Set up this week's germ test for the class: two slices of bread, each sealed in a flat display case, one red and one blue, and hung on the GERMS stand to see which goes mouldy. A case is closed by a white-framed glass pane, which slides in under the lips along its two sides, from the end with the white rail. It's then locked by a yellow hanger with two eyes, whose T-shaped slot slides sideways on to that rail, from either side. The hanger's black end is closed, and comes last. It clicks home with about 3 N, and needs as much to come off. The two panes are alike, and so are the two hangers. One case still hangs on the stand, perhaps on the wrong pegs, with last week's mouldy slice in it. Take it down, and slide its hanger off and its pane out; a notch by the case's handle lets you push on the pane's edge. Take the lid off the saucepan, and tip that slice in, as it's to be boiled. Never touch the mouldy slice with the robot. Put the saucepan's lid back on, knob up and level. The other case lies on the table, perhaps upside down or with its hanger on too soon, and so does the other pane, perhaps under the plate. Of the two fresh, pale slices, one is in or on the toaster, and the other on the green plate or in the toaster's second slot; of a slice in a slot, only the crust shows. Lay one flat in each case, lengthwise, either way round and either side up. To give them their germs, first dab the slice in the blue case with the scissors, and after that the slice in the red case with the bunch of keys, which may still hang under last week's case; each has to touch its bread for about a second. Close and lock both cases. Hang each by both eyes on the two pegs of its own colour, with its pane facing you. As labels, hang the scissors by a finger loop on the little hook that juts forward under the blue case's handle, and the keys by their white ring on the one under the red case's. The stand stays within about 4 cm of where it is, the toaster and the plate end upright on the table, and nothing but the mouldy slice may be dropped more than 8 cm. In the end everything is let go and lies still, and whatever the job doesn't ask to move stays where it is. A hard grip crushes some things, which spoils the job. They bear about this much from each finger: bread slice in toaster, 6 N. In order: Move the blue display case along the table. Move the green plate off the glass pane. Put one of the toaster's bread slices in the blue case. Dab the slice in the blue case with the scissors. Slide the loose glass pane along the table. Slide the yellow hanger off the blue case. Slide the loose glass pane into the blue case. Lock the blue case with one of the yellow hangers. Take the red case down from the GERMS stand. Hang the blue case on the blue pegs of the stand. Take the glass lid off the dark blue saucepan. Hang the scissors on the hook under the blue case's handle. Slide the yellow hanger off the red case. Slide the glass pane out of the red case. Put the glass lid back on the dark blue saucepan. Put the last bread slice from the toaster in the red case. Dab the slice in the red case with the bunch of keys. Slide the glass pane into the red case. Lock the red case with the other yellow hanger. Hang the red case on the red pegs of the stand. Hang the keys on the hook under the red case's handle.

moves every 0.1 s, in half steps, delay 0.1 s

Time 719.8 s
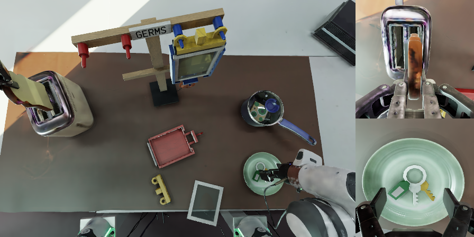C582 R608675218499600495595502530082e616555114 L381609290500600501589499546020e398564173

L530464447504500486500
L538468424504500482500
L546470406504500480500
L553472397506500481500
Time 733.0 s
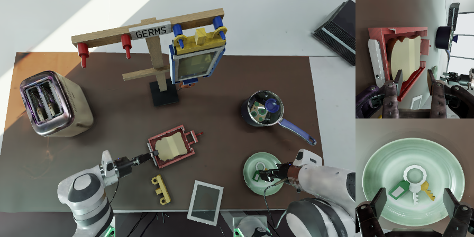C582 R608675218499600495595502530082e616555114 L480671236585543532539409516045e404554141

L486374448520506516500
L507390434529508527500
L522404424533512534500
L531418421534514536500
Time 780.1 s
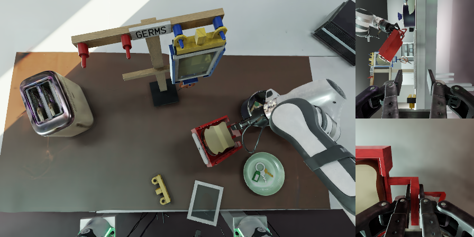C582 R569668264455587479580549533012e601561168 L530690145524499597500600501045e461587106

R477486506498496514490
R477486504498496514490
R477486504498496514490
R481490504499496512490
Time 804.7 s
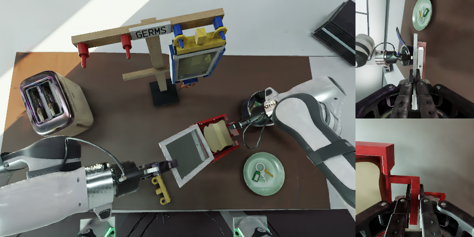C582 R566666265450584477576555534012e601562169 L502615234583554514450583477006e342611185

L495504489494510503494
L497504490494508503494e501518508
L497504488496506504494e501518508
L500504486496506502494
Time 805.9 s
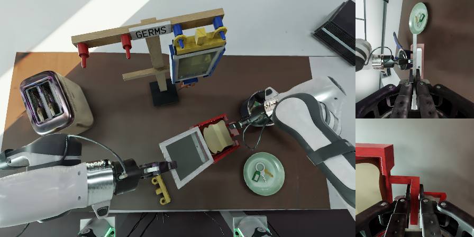C582 R566666265450584477576555534012e601562169 L502616233583556508447582478006e343613187

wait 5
L504500502498500500494
L505504507
L507506509496504500494
L509508513494506499494
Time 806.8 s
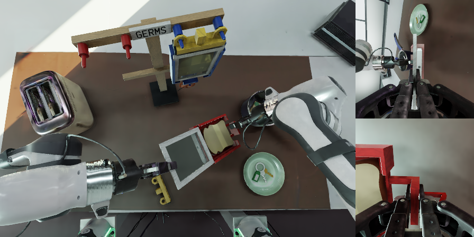C582 R566666265450584478576554534012e601562169 L502616233583555507447582478006e343614187

L510510517494506499494e513500513
L510512521494508499494e515500514
L510514521494506497494
L512516521494506497494
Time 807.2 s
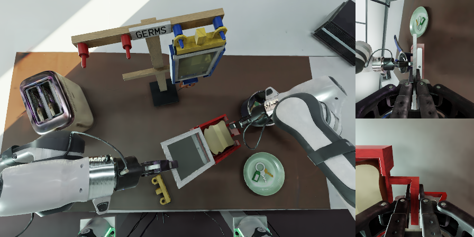C582 R566666265450584478577555534012e601562170 L503616233584555504447582477006e344615188

L514516522494504497494
L514516522494504497494
L512512519496504498494
L508508515e509498507
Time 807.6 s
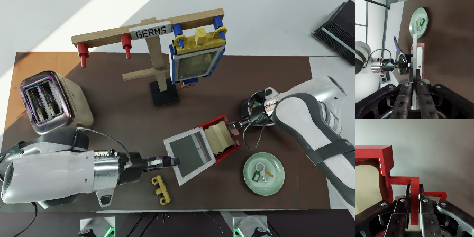C582 R566667265450584477576555534012e601562170 L504618235584554501447582477006e345615190

L505506513e506496503
L501504510
L501504510
L501504510
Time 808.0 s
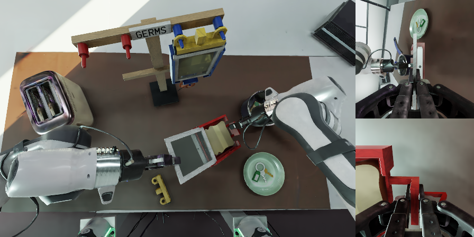C582 R566667265450584477576555534012e601562170 L505618236584554500447582477006e346616191

L501504510
L501502508
L501502508
L501500506
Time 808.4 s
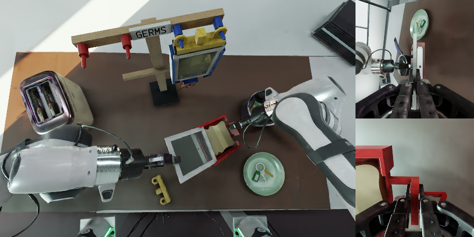C582 R566667265450584477576555534012e601562170 L505619236585553499448582477006e346616191

L499500506
L499500506
L500500504
hold
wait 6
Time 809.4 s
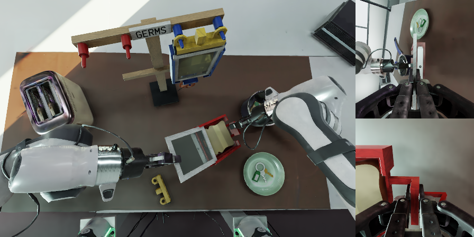C582 R566666265450584477576555534012e601562170 L505619237585553499448582477006e346615191

hold
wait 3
L500504498500498498494
L501508494502496496494
L503512490505494494494
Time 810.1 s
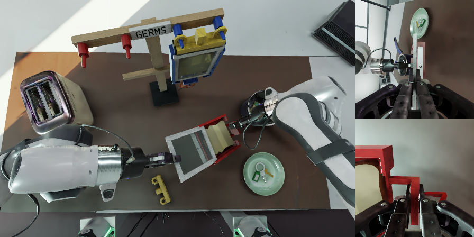C582 R566666265450584477576555534012e601562170 L505619237585553499448582477006e346615191

L504514486507492493494
L504518482509490493494
R498500496 L504522478509490493494
R500500496 L506522483507492493494
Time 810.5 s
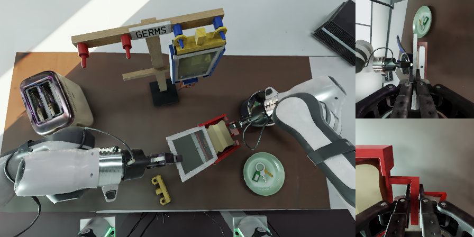C582 R566666265450584478576555534012e601562170 L507620237586550503451584478006e346614190

R500500496 L510522485505494494494
R502500496 L511520489504496496494e502488498
R502502496 L515520492e508490503
R502500496 L521520494
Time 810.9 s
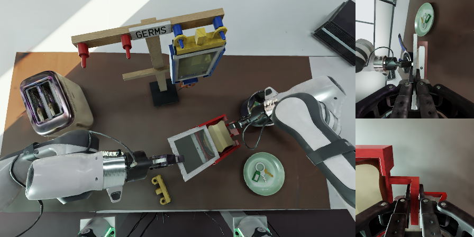C582 R566666265450584477576555534012e601562170 L508622237588548506454586478006e346613190

L525522497
L532524501
L538526506
L541528511
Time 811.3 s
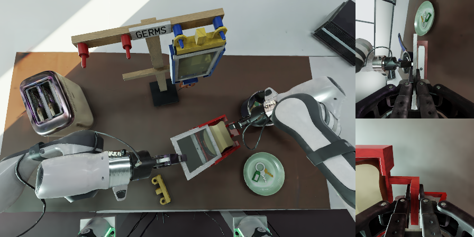C582 R566666265450584477576555534012e601562169 L511625237588548507454586479006e348611191

L543528511
L543526511
L537522510
L533518508
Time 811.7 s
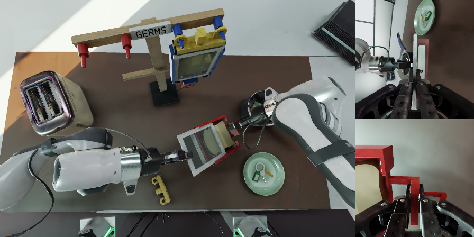C582 R566666265450584477576555534012e601562169 L516628239588548506454586479006e352610194

L524514505
L520512504
L518512504
L520512504
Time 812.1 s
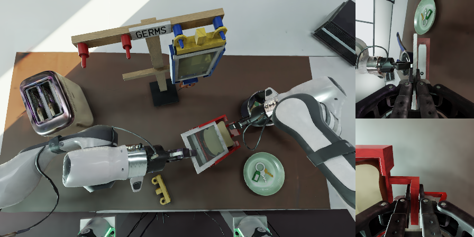C582 R566666265450584477576555534012e601562169 L519630240587548506454586479006e355610197

L522514504
L522514504
L518510502
L512508499
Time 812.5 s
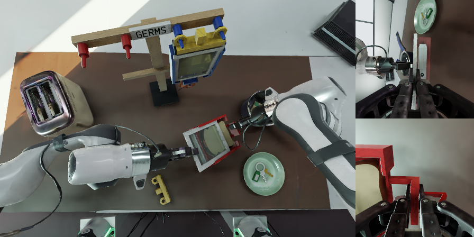C582 R566666265450584477576555534012e601562169 L521631242587548506454586479006e357610198

L508504497
L506504497
L506504497
L506504497
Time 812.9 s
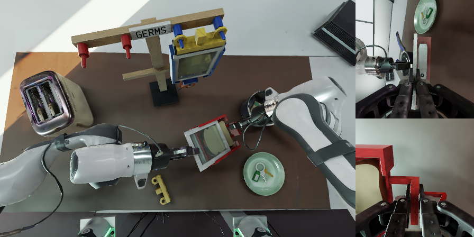C582 R566666265450584477576555534012e601562169 L522632242587548506454586479006e358610198

L504504496
L502502496
L502502496
hold
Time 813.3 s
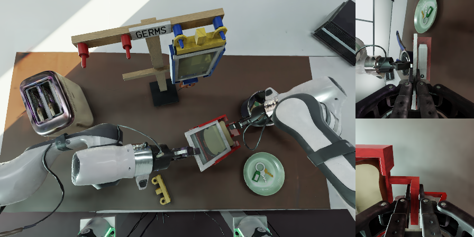C582 R566666265450584477576555534012e601562169 L522632242587548508454586479006e358610199

hold
L500500496498500500518
L500500498498500500518
L500500498498500500518
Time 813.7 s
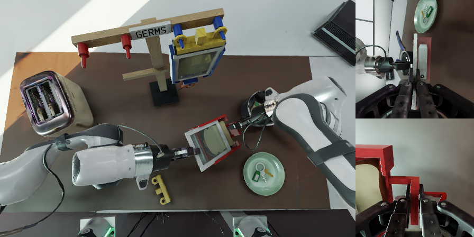C582 R566666265450584477576555534012e601562169 L522632242587548508454586479017e358610199

L500500498500500500507
hold
hold
hold
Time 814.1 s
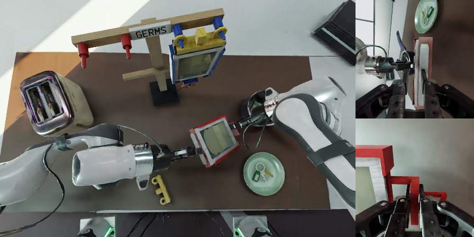C582 R566666265450584477576555534013e601562169 L522632241588548508455587479024e359610199

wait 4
L484494498
L472488497
L464484496
L465486492
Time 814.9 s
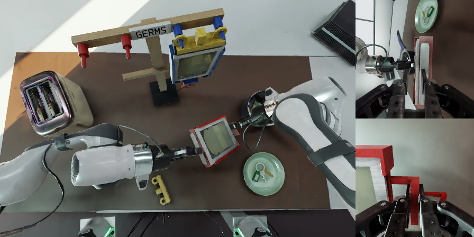C582 R566666265450584477576555534013e601562169 L522631242588547508455587479024e358610198

L465488486
L468492482
L470492481496504502500
L470492481496506502500
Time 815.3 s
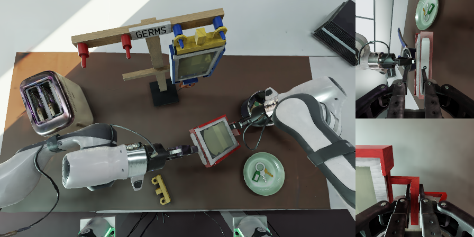C582 R566666265450584477576555534013e601562169 L518629243587548510455587479024e355609196

L470490479496506500500
L470490479494506499500
L474492477494506497500
L479494476494508497500
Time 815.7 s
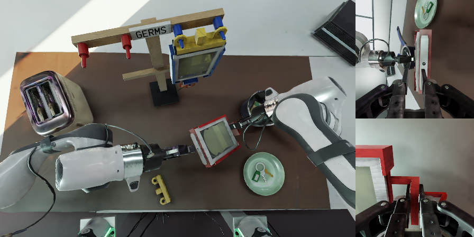C582 R566666265450584477576555534013e601562169 L516628244586549511454586479024e354609195

L485496474494508497500
L487496474494508497500
L488496477494508497500
L488498477494508497500
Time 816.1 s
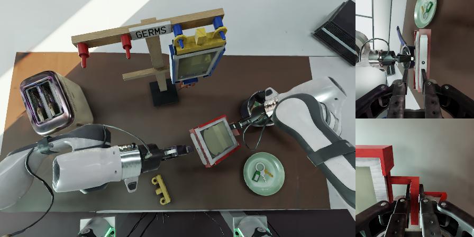C582 R566666265450584477576555534013e601562169 L515628243586549511454586479024e352610194

L490498481496508498500
L491498487498506498500
L495500493
hold
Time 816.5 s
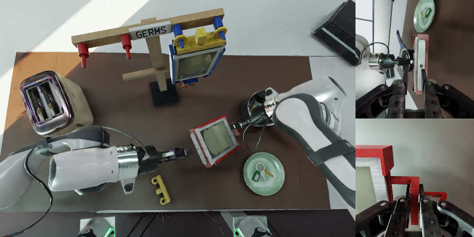C582 R566666265450584477576555534013e601562169 L513627241587549508454586479024e351612194

hold
hold
L504502502
L504502502
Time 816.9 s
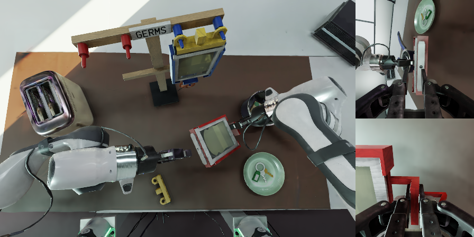C582 R566666265450584477576555534013e601562169 L513627240588548507455587479024e350613194

L504500502
L504500502
L504502502
L504502502
L504502504
L502502504
L502502504
L501502506
L501502506
L501500506
L499500506
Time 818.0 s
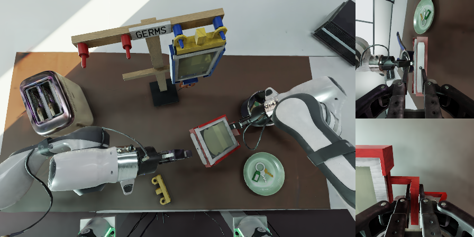C582 R566666265450584477576555534013e601562169 L513627240587549507454586479024e351612194

L499498506
L500498504
hold
hold
